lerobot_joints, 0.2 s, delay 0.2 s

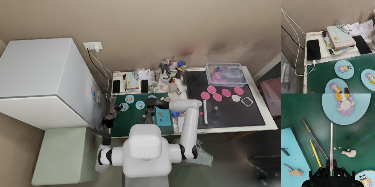R joints 88 20 -118 -89 -4 -5 60, 382 -62 54, 0 2 -100, 28 96 2, 7. L joints 8 20 1 -125 -26 61 9, 461 228 171, 80 -11 -59, -16 -99 -2, 71. Camera -90 19 1364, 48 -1 -88, -6 -100 -2
{"right_j1.pos": 88.2, "right_j2.pos": 20.5, "right_j3.pos": -118.2, "right_j4.pos": -89.0, "right_j5.pos": -3.7, "right_j6.pos": -4.6, "right_j7.pos": 59.6, "right_grip.pos": 9, "left_j1.pos": 7.8, "left_j2.pos": 19.6, "left_j3.pos": 1.1, "left_j4.pos": -125.3, "left_j5.pos": -25.6, "left_j6.pos": 61.2, "left_j7.pos": 8.9, "left_grip.pos": 100}

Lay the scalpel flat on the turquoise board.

{"right_j1.pos": 90.4, "right_j2.pos": 30.0, "right_j3.pos": -121.1, "right_j4.pos": -91.7, "right_j5.pos": -7.0, "right_j6.pos": -10.8, "right_j7.pos": 57.2, "right_grip.pos": 0, "left_j1.pos": 7.8, "left_j2.pos": 19.6, "left_j3.pos": 1.1, "left_j4.pos": -125.3, "left_j5.pos": -25.6, "left_j6.pos": 61.2, "left_j7.pos": 8.9, "left_grip.pos": 100}
